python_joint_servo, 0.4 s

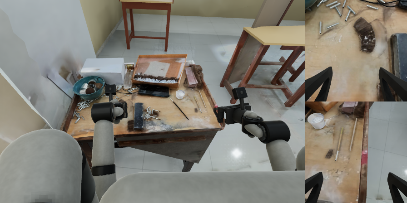R joints 28 28 18 -139 18 50 -14, 497 -270 101, 82 15 -56, 18 -98 0, 89. L joints 19 3 3 -133 0 72 2, 516 222 70, 66 6 -75, 10 -99 1, 67. Torso joints 708. Base. Camera 63 62 612, 69 -2 -73, -1 -100 1
right.servo_j([0.488, 0.482, 0.307, -2.430, 0.320, 0.875, -0.249])
right.gripper.move(0.089)
left.servo_j([0.324, 0.052, 0.044, -2.315, 0.001, 1.263, 0.027])
left.gripper.move(0.067)
torso.move(0.708)
base.move(0.000, 0.000, 0.000)

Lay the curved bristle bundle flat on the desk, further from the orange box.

left.gripper.move(0.068)
base.move(0.019, -0.004, -0.002)
